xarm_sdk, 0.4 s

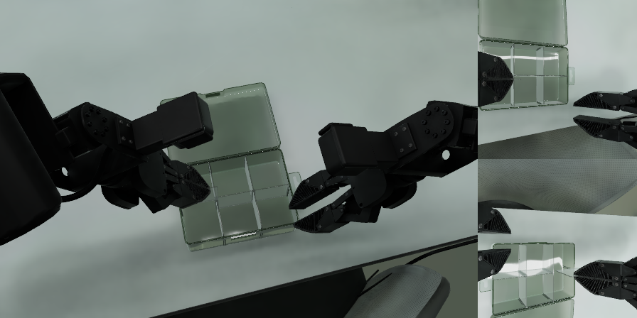R 357 -118 104, 2 58 -82, 100 -4 0, 21. L 411 8 112, -3 -50 -87, -100 4 1, 1. Camera 149 19 845, 37 -9 -93, -24 -97 0
right.set_servo_cartesian([357.0, -117.7, 103.9, 180.0, -35.3, 87.8])
right.set_gripper_position(163)
left.set_servo_cartesian([411.0, 8.2, 112.3, 179.5, -29.9, -92.2])
left.set_gripper_position(9)

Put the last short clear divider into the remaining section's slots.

right.set_servo_cartesian([357.0, -117.5, 104.1, 180.0, -35.3, 87.8])
right.set_gripper_position(155)
left.set_servo_cartesian([416.5, 11.8, 107.7, 179.7, -29.9, -92.4])
left.set_gripper_position(0)
